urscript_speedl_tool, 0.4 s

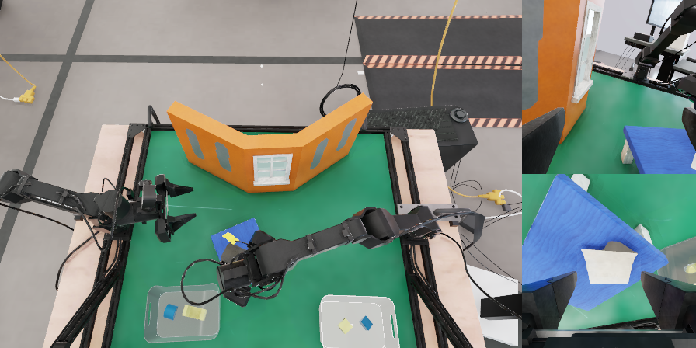R -53 928 153, -32 93 16, -44 0 -90, 71. L -196 840 309, 98 3 20, 20 -22 -95, 80. Camera 1023, -1 91 42, 100 1 0

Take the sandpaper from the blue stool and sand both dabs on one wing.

speedl(in_tool([0.007, 0.001, 0.014, 0.00, 0.00, 0.00]), a=5) # right
rq_move(31) # right
speedl(in_tool([0.000, 0.000, 0.000, 0.00, 0.00, 0.00]), a=5) # left
rq_move(0) # left
